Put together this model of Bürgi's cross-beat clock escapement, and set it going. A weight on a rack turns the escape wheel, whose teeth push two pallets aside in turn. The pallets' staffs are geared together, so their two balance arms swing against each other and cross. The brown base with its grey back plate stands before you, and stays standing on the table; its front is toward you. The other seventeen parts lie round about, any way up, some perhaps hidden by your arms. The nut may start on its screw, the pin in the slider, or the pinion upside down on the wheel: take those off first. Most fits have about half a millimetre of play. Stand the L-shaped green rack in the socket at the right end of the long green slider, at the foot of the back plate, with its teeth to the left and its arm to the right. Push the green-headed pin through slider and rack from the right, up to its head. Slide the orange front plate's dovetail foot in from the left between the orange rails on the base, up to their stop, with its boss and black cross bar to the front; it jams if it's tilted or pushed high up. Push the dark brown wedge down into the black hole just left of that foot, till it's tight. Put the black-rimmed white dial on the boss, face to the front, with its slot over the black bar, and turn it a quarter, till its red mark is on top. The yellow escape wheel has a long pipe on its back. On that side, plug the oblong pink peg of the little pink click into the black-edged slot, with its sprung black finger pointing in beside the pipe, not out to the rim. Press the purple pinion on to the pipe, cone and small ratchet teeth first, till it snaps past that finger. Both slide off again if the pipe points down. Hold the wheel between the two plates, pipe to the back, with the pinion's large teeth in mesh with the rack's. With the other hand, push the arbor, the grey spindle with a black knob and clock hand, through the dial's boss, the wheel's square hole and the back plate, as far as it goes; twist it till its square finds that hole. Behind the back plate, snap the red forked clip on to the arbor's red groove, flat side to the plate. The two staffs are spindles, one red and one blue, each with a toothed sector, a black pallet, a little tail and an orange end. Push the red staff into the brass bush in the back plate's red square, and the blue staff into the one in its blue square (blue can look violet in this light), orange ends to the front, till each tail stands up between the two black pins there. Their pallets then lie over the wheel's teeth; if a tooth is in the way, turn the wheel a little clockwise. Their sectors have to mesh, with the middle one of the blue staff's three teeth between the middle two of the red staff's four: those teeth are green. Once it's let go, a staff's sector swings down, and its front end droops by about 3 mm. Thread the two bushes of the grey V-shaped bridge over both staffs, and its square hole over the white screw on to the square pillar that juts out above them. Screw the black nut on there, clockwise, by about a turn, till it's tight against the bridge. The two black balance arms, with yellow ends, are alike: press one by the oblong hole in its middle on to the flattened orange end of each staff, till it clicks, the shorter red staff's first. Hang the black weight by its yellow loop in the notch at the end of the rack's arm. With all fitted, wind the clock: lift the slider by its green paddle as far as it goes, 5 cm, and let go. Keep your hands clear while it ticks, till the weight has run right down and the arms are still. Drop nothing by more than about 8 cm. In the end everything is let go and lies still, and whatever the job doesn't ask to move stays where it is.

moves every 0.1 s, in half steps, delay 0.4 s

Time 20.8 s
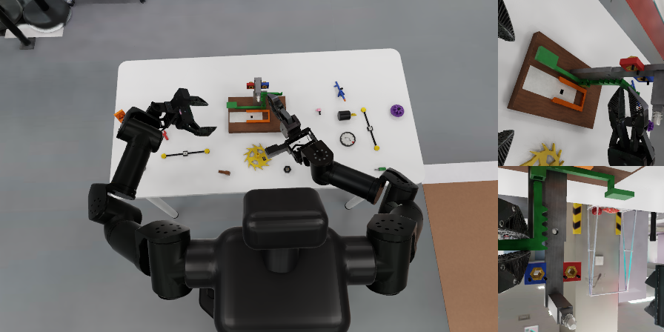C572 R515780407450501587497400500015e601741296 L468789390576559527535498406095e407733288

R500506497
R500506497
R500506497
R500506497
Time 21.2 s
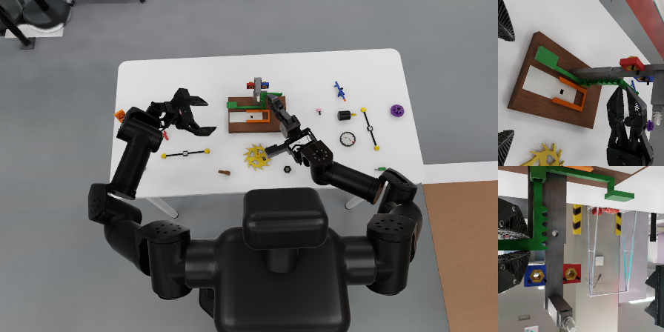C572 R514780407450501587497400500015e601741296 L468789390576559527535498406095e407733288

R499504498
hold
hold
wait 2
R501490502
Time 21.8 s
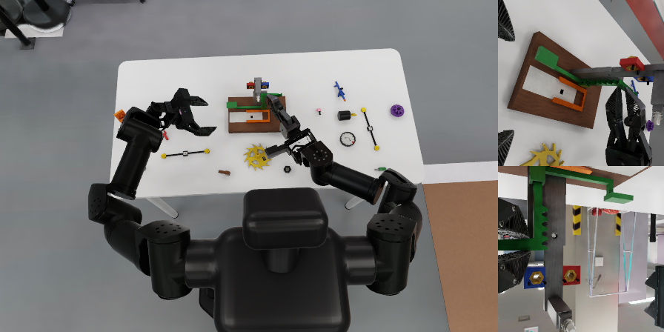C572 R514781407450502587497400501015e601741296 L468789390576559527535498406095e407733288

R501482502
R501482502
R504488502
R504494502
R502496503
R501496502
R501496502
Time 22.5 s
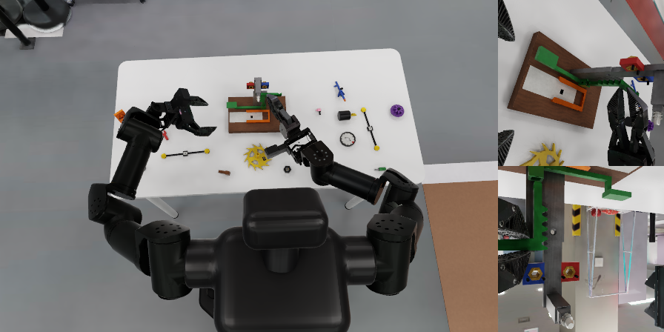C572 R514779407450502587498400501015e602741296 L468789390576559527535498406095e407733288

R501496502
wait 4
R501502502499496498490
R500506503499494498490
R502508503
R503510500
R499508498
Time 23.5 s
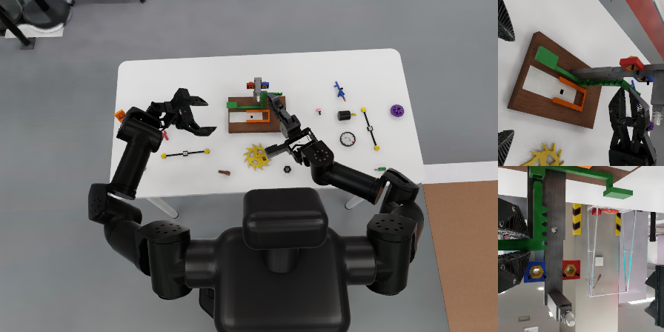C572 R514779407449502586497400501015e602740296 L468789390576559527535498406095e407733288

R497506500
R495506497
R495504497
R496504495
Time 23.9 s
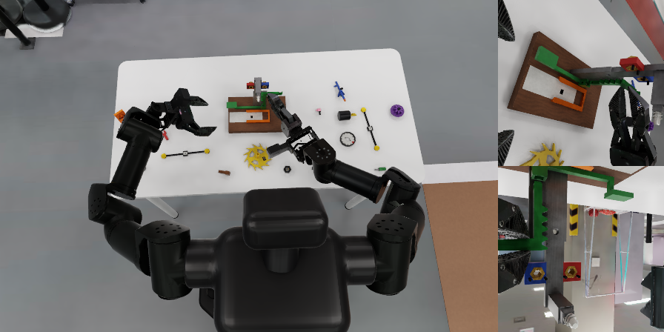C572 R515780408448503586496400501015e602740297 L468789390576559527535498406095e407733288

R498504494
R499504496
R500504497
R502504499
R502504499
R500504500
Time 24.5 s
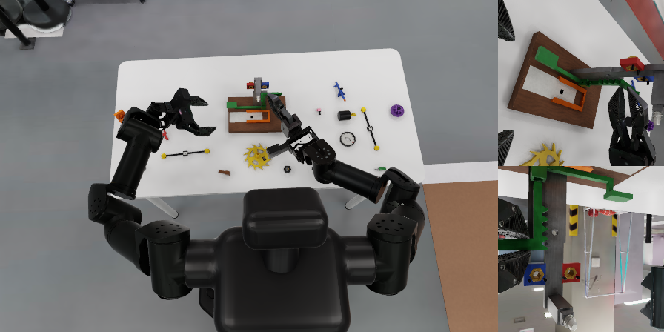C572 R514780407448503586497400501015e602740297 L468789390576559527535498406095e407733288

R501504502
R498504501
hold
R496500501
R494500499
R494500499
R496502498
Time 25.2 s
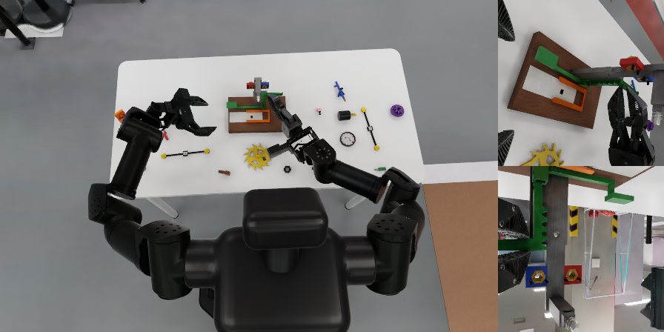C572 R515780407448503586496400501015e602740297 L468789390576559527535498406095e407733288

hold
R500502497
hold
R500502497
